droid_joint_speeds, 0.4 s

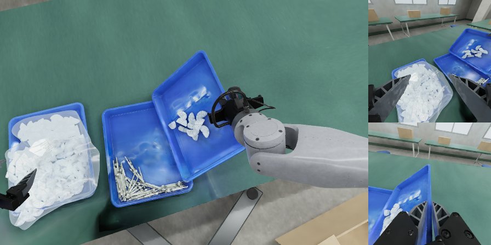R joints -24 -40 -9 -110 89 6 -53, 512 -116 202, 82 10 -56, 20 -97 11, 6. L joints 138 -44 -133 -111 -40 27 -38, 353 400 238, 76 -32 -57, -37 -93 2, 83. Camera 152 38 858, 41 -5 -91, -12 -99 0

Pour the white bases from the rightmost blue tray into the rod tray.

[0.22, -0.55, -0.07, -0.02, 0.01, 0.59, -0.72, 1.00, 0.00, 0.00, 0.00, 0.00, 0.00, 0.00, 0.00, 0.00]
